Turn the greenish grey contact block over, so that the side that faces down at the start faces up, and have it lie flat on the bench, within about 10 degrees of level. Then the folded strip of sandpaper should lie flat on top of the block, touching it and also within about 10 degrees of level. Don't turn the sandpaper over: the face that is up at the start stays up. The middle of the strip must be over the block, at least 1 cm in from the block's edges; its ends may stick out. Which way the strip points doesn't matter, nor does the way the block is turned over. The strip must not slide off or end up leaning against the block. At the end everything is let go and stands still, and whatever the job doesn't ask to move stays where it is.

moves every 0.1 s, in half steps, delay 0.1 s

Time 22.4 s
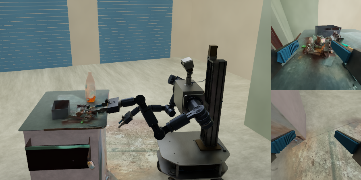C520 R459824861425566494496504600091e585784876 L434690662402520497497500600076e546732652 E500517

L522512408499500492500e538466381
L525510420499500490500e541466401
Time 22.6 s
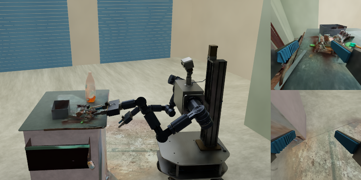C520 R459824861425566494496504600091e585784876 L436691652403523497497501600076e550729638 E500517

L524512430501498490500e539468419
L521508448501498494500e531476442
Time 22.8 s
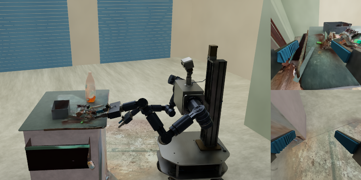C520 R459824861425566494496504600091e585784876 L439692643404526497497501600076e554726628 E500517

L513506471e521488468
L505500488e507494489
